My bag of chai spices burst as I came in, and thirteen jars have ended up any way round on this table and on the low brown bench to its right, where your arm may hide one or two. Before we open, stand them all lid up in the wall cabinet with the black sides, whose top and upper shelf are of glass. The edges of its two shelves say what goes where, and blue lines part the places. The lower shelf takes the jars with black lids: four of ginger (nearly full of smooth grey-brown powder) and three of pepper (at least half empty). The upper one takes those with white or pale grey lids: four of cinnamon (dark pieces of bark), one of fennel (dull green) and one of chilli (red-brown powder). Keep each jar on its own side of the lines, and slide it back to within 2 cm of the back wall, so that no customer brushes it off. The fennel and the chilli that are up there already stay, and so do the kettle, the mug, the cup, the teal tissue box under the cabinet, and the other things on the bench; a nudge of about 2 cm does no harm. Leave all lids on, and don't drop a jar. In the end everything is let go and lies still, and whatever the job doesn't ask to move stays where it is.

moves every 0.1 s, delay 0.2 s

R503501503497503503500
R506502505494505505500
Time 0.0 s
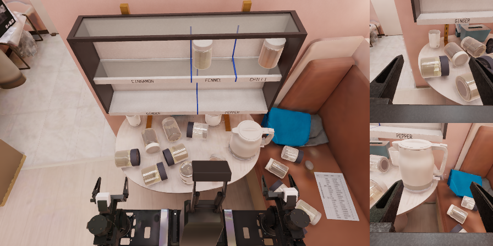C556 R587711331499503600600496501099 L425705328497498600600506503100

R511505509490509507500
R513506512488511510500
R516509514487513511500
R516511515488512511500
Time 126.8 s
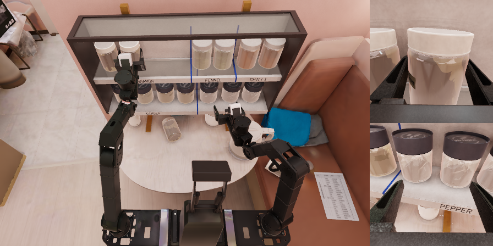C556 R546694408482511598598499518098 L441639440493473596600500507079

R537505491492502498500
R538506490491501497500
R540506490491502497500
R530504493494502498500
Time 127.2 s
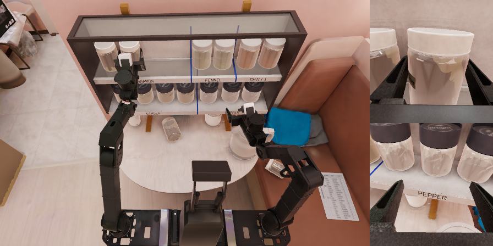C556 R560695405483522596598498517098 L441639440493473596600500507079

R529504495494502498500
R533506494492501497500
R532503495494502498500
R529501498495501498500 L500500500500500500514
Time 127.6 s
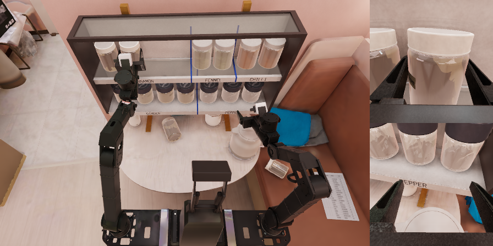C556 R574697402486532594599497516098 L441639440493473596600500507079

R529504499493500498500 L500500500500500500509
R536505501492501498500 L502499495500500500507
R539505502493501498500 L503498489
R539505503493501498500 L504499487
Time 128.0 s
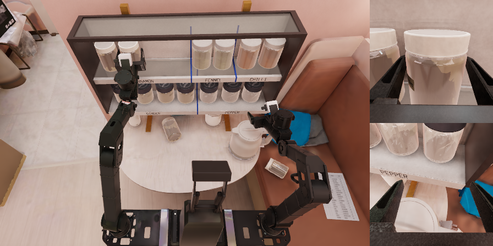C556 R584698401486539591598496517098 L441639440493473596600500507088

R538510503492501498500 L505494475
R538511504492500498500 L505494466
R539512504492499498500 L505495460
R529510503494500499500 L504496470
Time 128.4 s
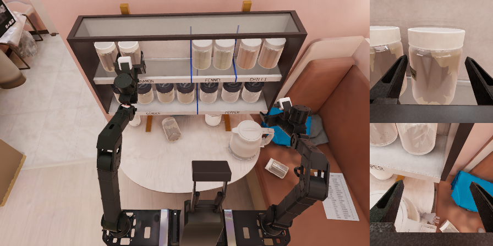C556 R598699403486547587598494519098 L442639432493473596600500508088

R528513502494500498500 L505501472499500500511
R529518502493497497500 L506504468498500499511
R528518502493499498500 L507506472497501500507
R526524500492498498500 L509509474495501498500
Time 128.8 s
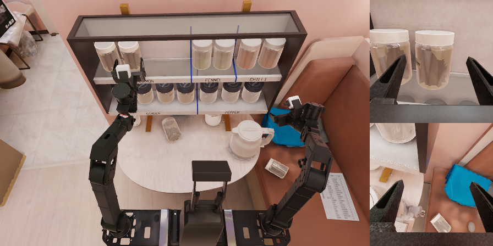C556 R611704404486555582597491522098 L444639419492475596600499508098

R524527499492496497500 L511520476492500496500
R518520500494498499500 L510518484493500498500
R514525497494498498500 L511521487492500498500
R514529495493495495500 L512527486490500496500
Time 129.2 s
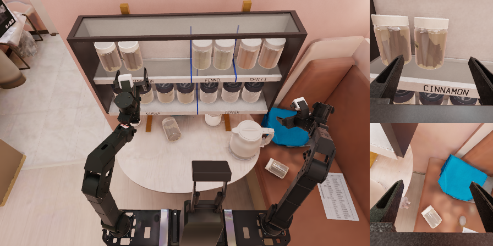C556 R619712404485562577596491526098 L447644412491481598600497508098

R517537493491495496500 L517533483488501496500
R512531495493497499500 L512524487492501497500
R508530493494497498500 L512524489492501497500
R506533490493495495500 L512529488490499496500
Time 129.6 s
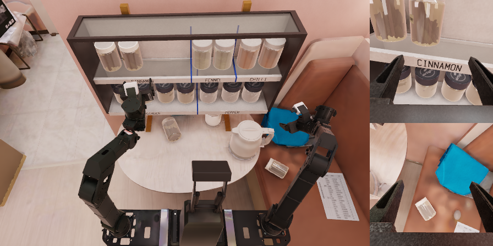C556 R624722402484568571593487533098 L451654407490494599599492509098

R507540487492495495500 L516535487488500497500
R505534489493497498500 L512525490491501498500
R505533488493497497500 L511525491492500498500
R505535488493496495500 L512529491491499497500
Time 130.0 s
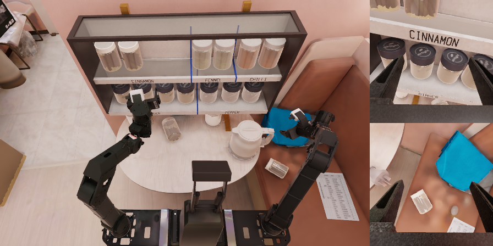C556 R626733399484574565590483541098 L456666404489508599599489511098

R504540486492495496500 L516536491489499497500
R502533487493496498500 L512527493491500498500
R503532488493497497500 L512529493491500499500
R505534488493496495500 L512532491491499497500
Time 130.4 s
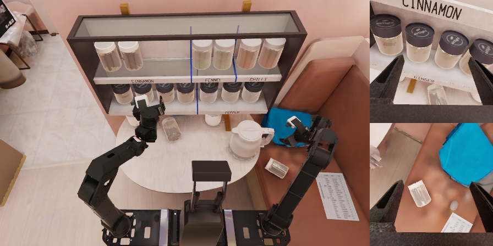C556 R628746395486580558585480549098 L460677400488521597597484516098

R505540486492495495500 L515537491489499497500
R502533487493496498500 L511529493491500499500
R503531487494496498500 L512527493492500500500
R505534487494495495500 L513530491491499498500
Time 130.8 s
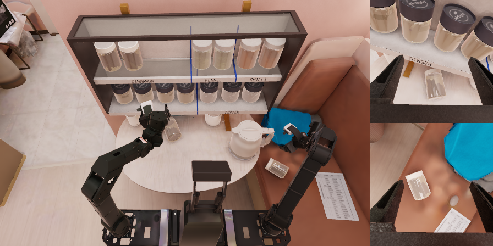C556 R630757391487585551581479555098 L464688398488532594597482519098

R504533487493497496500 L512528492492499498500
R501535486492496497500 L512529492492499499500
R503536486493494496500 L513531491491499498500
R503540485493494496500 L515535490489499498500
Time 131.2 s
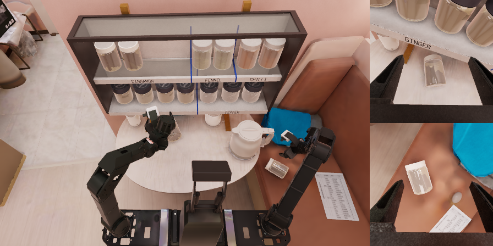C556 R632767388491589545576477561098 L468699395487542590595480523098

R501532486493497498500 L511526493492500499500
R502531486493497497500 L512525493493500498500
R504533487494495495500 L513529491492498497500
R503538485493494496500 L515534490490499498500
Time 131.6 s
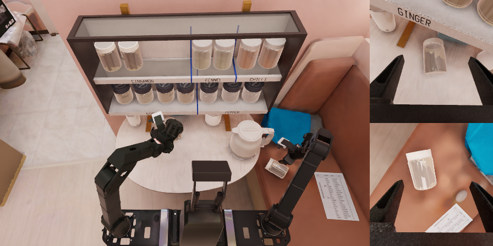C556 R634779384494592538570477568098 L472710392487552584594478528098

R500531485493496498500 L512527492492500499500
R501525488494497498500 L510520493494500499500
R502521491496496497500 L509517493495499499500
R501521491496497497500 L508516494495500499500
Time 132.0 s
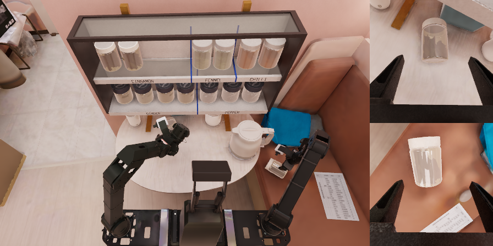C556 R636790379497595531564478574098 L477721389487562578592478532098

R500518491496498498500 L507514495495500499500
R498515492497498499500 L505510496496500499500
R498512493497498499500 L505508496
R498511493497498500500 L504508497498500500500
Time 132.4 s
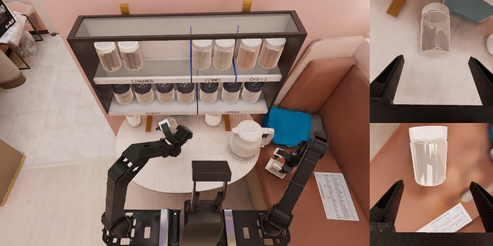C556 R637797377500596528561478576098 L479726388488567574591479534098

R498511494497498500500 L504508497
R499511495497498499500 L504508496497500500500
R499510495498498499500 L504507496
R499507497 L503504497
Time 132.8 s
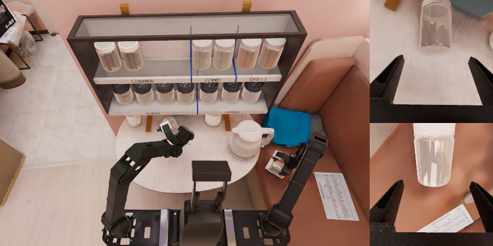C556 R637800376500597526559479578098 L480729387488568572591479536098

R498505497 L503502498
R498503497 L502501498
R498503497
R498503497
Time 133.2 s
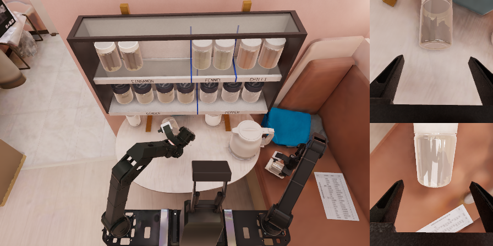C556 R637801376501597526558478578098 L481730387488569571591479536098

R498503497
R498502498
R499501498
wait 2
R500514504 L498510511
R500528508 L497520522
R499536511 L494528528499500500500
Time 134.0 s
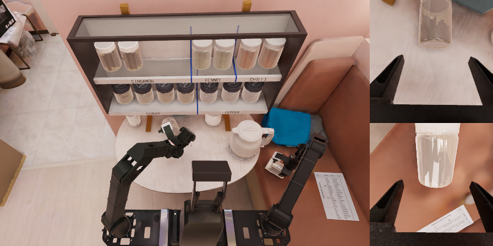C556 R637804376500597525558479579098 L482732389489569572591478535098

R499524509 L494520519
R501521509 L494518519
R502524511 L495521524
R501530511 L494526528
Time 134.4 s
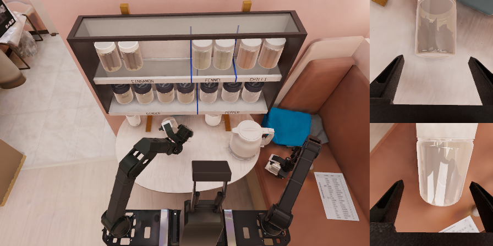C556 R637814378500597524558480579098 L480739396489570571591479534098

R499523507 L494521521
R500510505500500500460 L496514517
R502500505501500499460 L497513517
R502498504501500499460 L498507513501500500460
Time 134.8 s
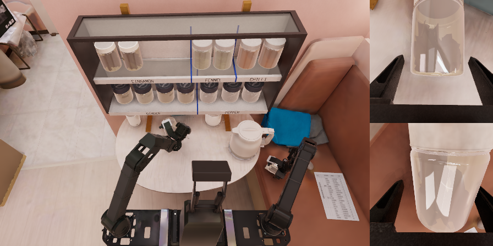C556 R637823379500597524558481579085 L479748403489570570591480535098

R500498503500500500460 L498504505500500500460
R500490503500500500460 L500500502501500500460
R501482503501500499460 L500498502501500500460
R501470504 L500490502501500499460
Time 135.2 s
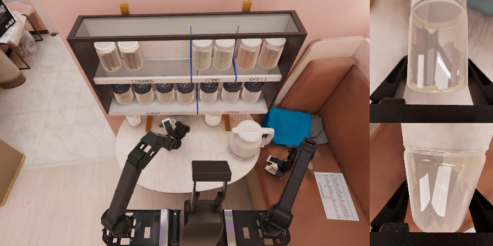C556 R637821380500597523558481579078 L478750406489570571591479535079

R501464503 L499482501500500500460
R501467502 L500471502
R501474502 L501460504
R501486500 L500467504503500498490
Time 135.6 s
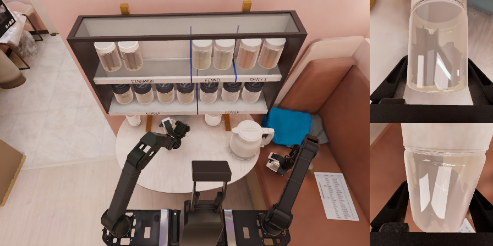C556 R637810381501597525558479579078 L478745406488571569592481535079

R501494499 L500479503
R501498499 L498489502
L499491501
R502498500 L499488502
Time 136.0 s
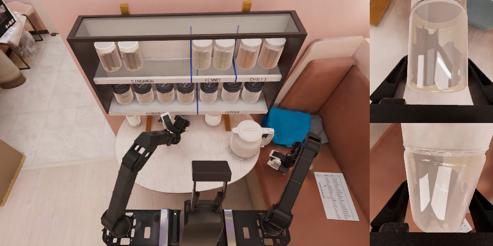C556 R637808381501597525558479579078 L478739406489570570592480535079

R502498500 L499489502
R501498501 L499492502
L499495502
L499496502
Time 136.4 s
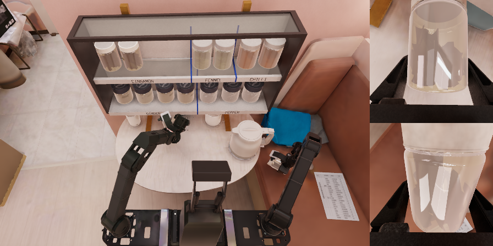C556 R637807381501597525558479579078 L479737406490570570592479534079

L499495502
L499496501
L500497501
hold
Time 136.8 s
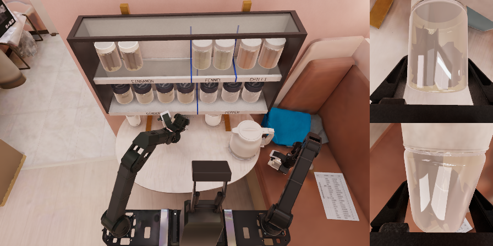C556 R637807381501597525558479579078 L478736406490570571591479534079

hold
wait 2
L499502494499496502490
L498504488497492503490
L500508478496488504490
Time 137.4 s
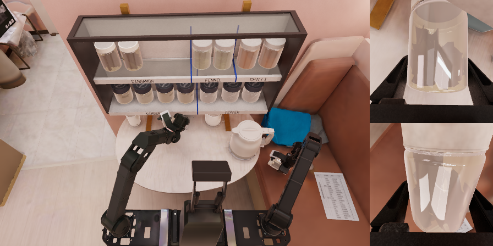C556 R637807381501597525558479579078 L477735406487570571591480537079

L501509472495486505490
L501512468494485506490
L500510469496485506490
L499511470496486507490
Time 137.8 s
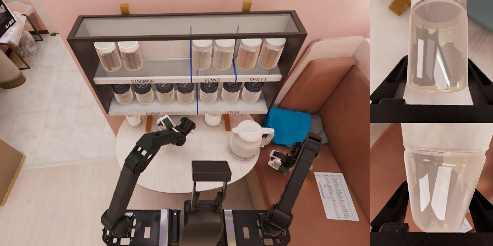C556 R637807381501597525558479579078 L475737396468572562581487557079

L499513471496487507490
L500520482497493504490
L502527492498499502490
L501525497
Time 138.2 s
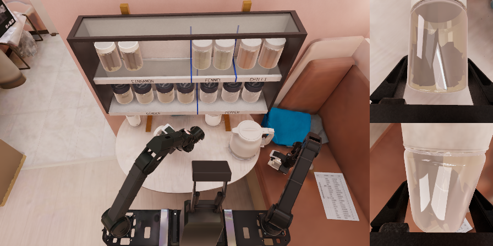C556 R637807381501597525558479579078 L475743386453571552570494571079

L499520497
L499512498499500501521
L499506498499500501521
L500502498500500500517
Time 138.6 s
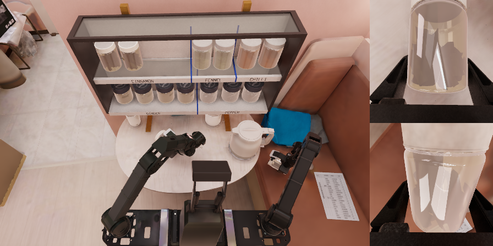C556 R637807381501597525558479579078 L475749386452572551570496571081

L501502498
L499502500497500498500
L497501502494500495500
L494499505491500491500
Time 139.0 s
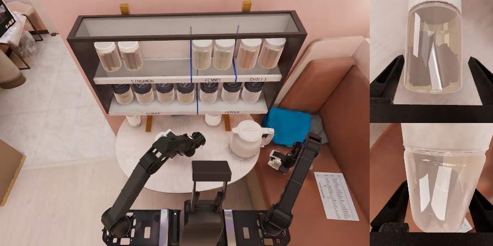C556 R637807381501597525558479579078 L475750386454574550570496571098

L492497507489500489500
L492498509489500488500
L492499508489500487500
L491501507488499488500
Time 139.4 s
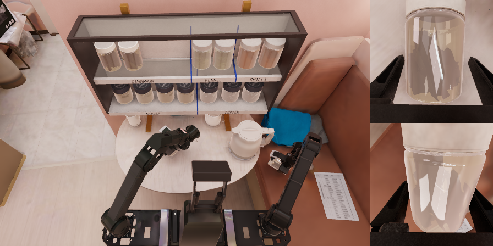C556 R637807381501597525558479579078 L473750388465585539571496571098

L491502507488499489500
L493503507491500491500
L494504505492500493500
L497505501495500496460
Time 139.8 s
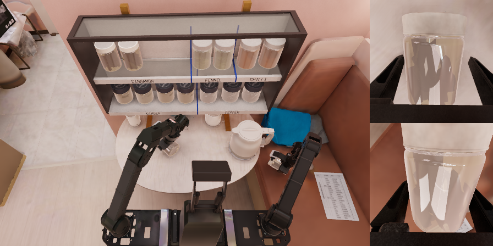C556 R637807381501597525558479579078 L470749391482595525570495571098

L498503501498499499460
L500503499499500500460
L501503499499500500460
L501495498499500500460
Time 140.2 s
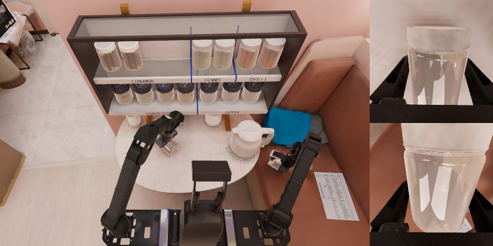C556 R637807381501597525558479579078 L469750391484596523569495572079

L501486499499500500460
L501475499
L502466501
L502467501
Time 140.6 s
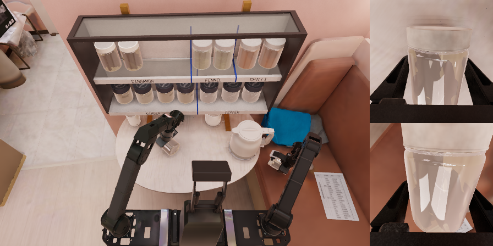C556 R637807381501597525558479579078 L469746391482596520569497572079

L502472502
L501486500
L501495500
hold
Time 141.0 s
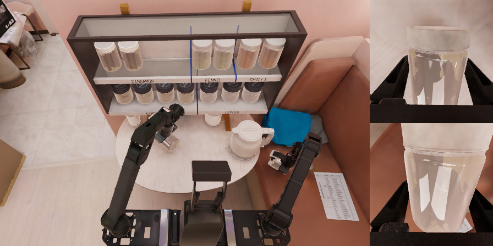C556 R637807381501597525558479579078 L470736391483596522569496572079

hold
R498486503502501503490 L502490498504503501490
R495472506505503505490 L503482497507505502490
R494454511509506507490 L505469495512508502490
R493444513512507509490 L507462494516510503490
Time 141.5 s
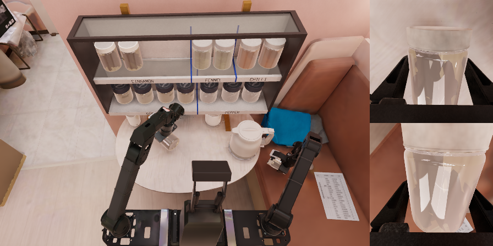C556 R635800383497596529561479576078 L470732391482594528573493568079

R492440512512507509490 L507459494517510503490
R493440511512507509490 L507460495517510503490
R490441510513507509490 L506461498517510503490
R490441510513507509490 L506461499517510502490
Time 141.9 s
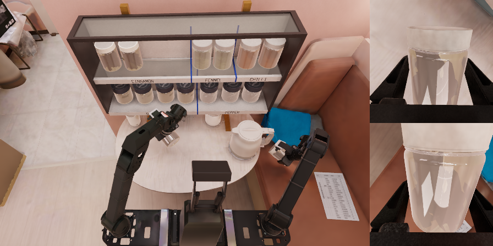C556 R631777388487588546571476566078 L472716390483584552582483554079

R487441510513505509490 L506460501517510502490
R486441510513505508490 L506460502517510503490
R485441508513505508490 L507459503518509503490
R484441507513504508490 L508459503518509502490
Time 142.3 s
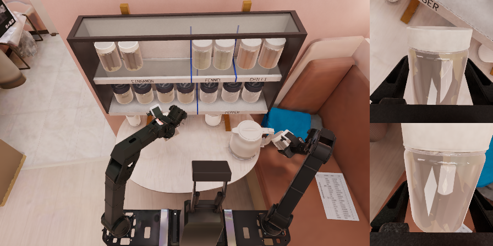C556 R627757392482578560579476556078 L474703391487571570589478539079

R485441506513503508490 L508458503518509502490
R486440505513503507490 L507458503518509502490
R488439502513503507490 L507458502518508502490
R490438500513502507490 L507457502518508503490
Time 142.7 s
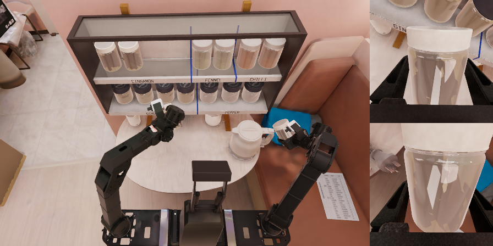C556 R620730394476562575586478546078 L477685393495548587595476518079

R491439497513501507490 L507457502518508503490
R490439496513501507490 L507456503518508502490
R485439494512499507490 L507456502518508502490
R479441492511497508490 L507457502518508502490
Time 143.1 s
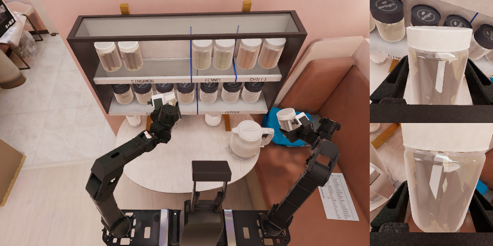C556 R615710393471547583589481541078 L479670395502528596598480503079

R472450491509495509490 L506458503518508502490
R467458491508493510490 L507458504519507502490
R467471493505492509490 L505459505519506502490
R469481495504492507490 L506460505518506502490
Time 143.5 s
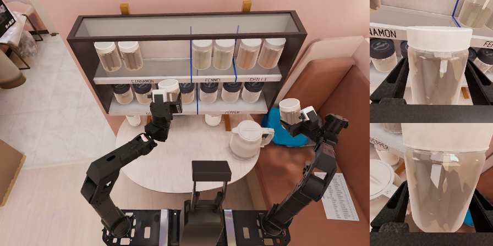C556 R605690390461532586589489544078 L483653396514504599598487487079

R482492497502496504490 L502476504511504501490
R478494497501495504490 L503477508512504501490
R470492496500493507490 L506471513516505503490
R476492497501493504490 L504479510511503501490
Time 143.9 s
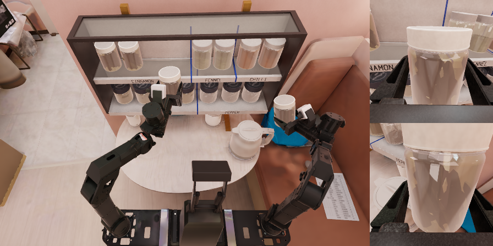C556 R594684388451525583586497551078 L485640398523483596597496476079

R475493497501493504490 L502489518506501500490
R469494497500493507490 L505492527505502501490
R475496497501494504490 L502493521504500500490
R475496497501493503490 L502500524
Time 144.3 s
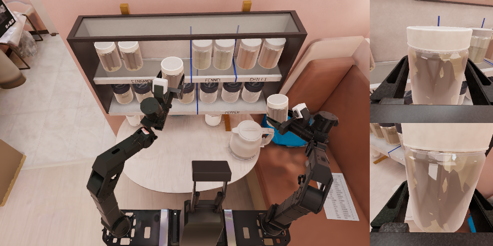C556 R585682387443521579581504558078 L487635404527475593596500472079

R468496497499492506490 L504500530
R469495496499492506490 L502499529
R469495495500492505490 L503503531
R466494495500492507490 L504503534
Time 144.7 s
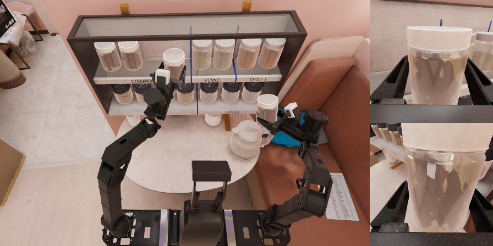C556 R574680385434518573575510566078 L488636415526474593596501473079

R461494494500490507490 L503501536
R471496495500493505490 L502501526
R472496495499493505490 L503503525
R467494495499492507490 L504503529
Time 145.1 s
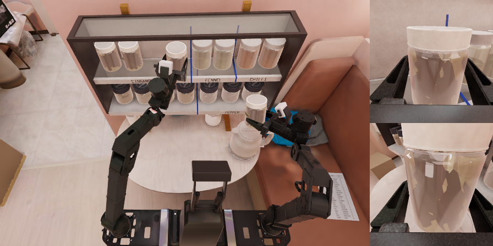C556 R560678383425512565566518573078 L490639429526475593596501473079

R461493493499490507490 L503503533
R472496495500492505490 L501502524
R472497496499493506490 L501501511
R468495495498492507490 L500499502
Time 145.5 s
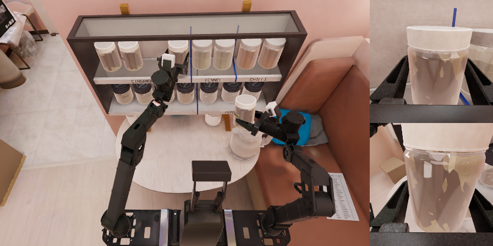C556 R549675380418506557556524579078 L491640438526474593596501473079

R463495493499490507490
R472496495499493505490
R477497496499494505490
R479497496499495505490
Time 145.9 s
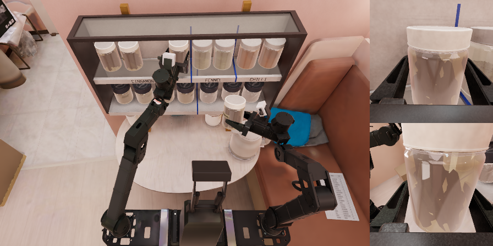C556 R537673378412500548546531583078 L491640439526474593596501473079

R481497496500495504490
R484498497499496503490
R488499498499497502490
R490499498500498502490
